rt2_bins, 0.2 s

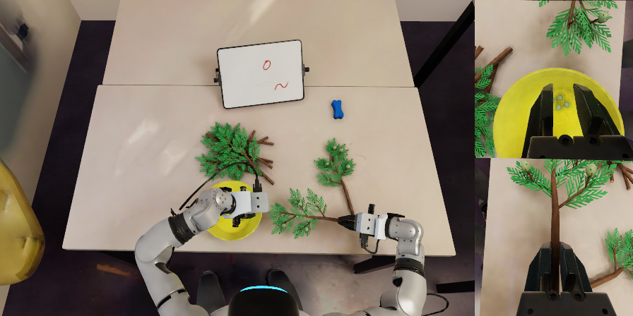R 282 -229 71, 25 79 -56, 96 -13 25, 9. L 299 20 107, 16 -51 -84, -99 -8 -14, 22. Camera 59 41 1008, 40 3 -92, 3 -100 -1

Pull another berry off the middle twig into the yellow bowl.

0 128 128 128 128 128 128 255 117 107 129 129 127 126 185
